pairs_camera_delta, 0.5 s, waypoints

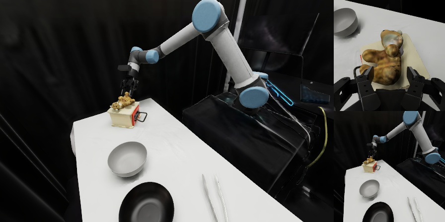R -256 -111 863, -21 97 -8, -86 -14 50, 60. Camera 549, -3 -84 -55

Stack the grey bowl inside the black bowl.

position x=+12 y=-51 z=-24 rotation rx=+1.3 ry=-0.4 rz=-0.2 grip=-1
